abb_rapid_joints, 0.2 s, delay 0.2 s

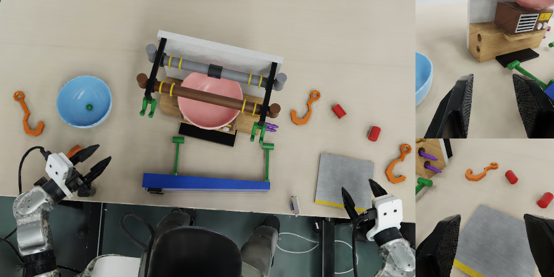R joints 20 -42 -43 -16 34 27 55, 231 -305 110, 84 37 -39, 40 -91 1, 57. L joints 22 42 40 -15 -45 20 -59, 228 246 122, 78 -60 -19, -59 -80 13, 36. Camera 77 -5 940, 26 3 -97, 13 -99 0
T_ROB_R: MoveAbsJ [20.2,-41.8,-43.3,-15.5,34.2,27.1,54.8], vmax, fine, tool0;
T_ROB_R: g_MoveTo 56.8;
T_ROB_L: MoveAbsJ [21.5,42.2,39.9,-14.8,-44.8,20.4,-59.2], vmax, fine, tool0;
T_ROB_L: g_MoveTo 36.1;

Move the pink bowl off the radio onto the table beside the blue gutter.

T_ROB_R: MoveAbsJ [18.2,-39.2,-42.1,-13.2,31.9,30.7,46.1], vmax, fine, tool0;
T_ROB_R: g_MoveTo 55.7;
T_ROB_L: MoveAbsJ [30.3,38.0,45.9,-28.2,-49.4,22.3,-59.4], vmax, fine, tool0;
T_ROB_L: g_MoveTo 14.9;
